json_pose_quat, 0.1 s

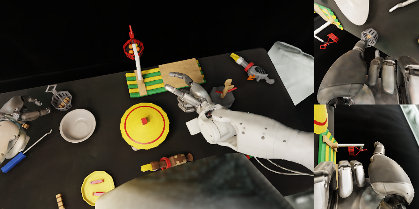R 533 -73 144, 43 90 8, -71 29 64, 95, tips -69 -36 200, -71 -150 200, -28 -75 100, -8 -78 94, 10 -86 82. L 568 371 77, 28 -46 -84, 67 72 -17, 38, tips -48 73 197, -47 120 197, -26 77 97, -6 80 93, 13 86 84. Camera 180 34 788, 41 -8 -91, -20 -98 0
{"right": {"position": [0.533, -0.073, 0.144], "rotation": [0.451, -0.144, 0.664, 0.578], "gripper": 0.095, "thumb": [-0.069, -0.036, 0.200], "index": [-0.071, -0.150, 0.200], "middle": [-0.028, -0.075, 0.100], "ring": [-0.008, -0.078, 0.094], "little": [0.010, -0.086, 0.082]}, "left": {"position": [0.568, 0.371, 0.077], "rotation": [0.220, 0.331, 0.901, -0.175], "gripper": 0.038, "thumb": [-0.048, 0.073, 0.197], "index": [-0.047, 0.120, 0.197], "middle": [-0.026, 0.077, 0.097], "ring": [-0.006, 0.080, 0.093], "little": [0.013, 0.086, 0.084]}}

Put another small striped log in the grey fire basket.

{"left": {"position": [0.569, 0.372, 0.085], "rotation": [0.220, 0.331, 0.901, -0.174], "gripper": 0.055, "thumb": [-0.051, 0.066, 0.198], "index": [-0.051, 0.128, 0.198]}}
